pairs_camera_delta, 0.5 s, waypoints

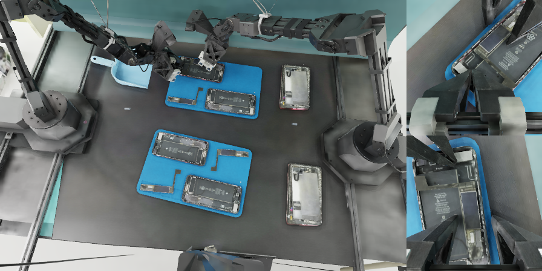R 4 -261 934, -42 28 86, 35 -83 44, 40. L -82 -256 931, 64 -13 75, 53 79 -31, 0. Camera 778, 2 -39 -92

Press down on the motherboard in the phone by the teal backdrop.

R: position x=+2 y=-8 z=-6 rotation rx=+0.4 ry=-0.1 rz=+0.6 grip=-23 | L: position x=-2 y=+1 z=+0 rotation rx=-0.4 ry=-0.6 rz=+0.0
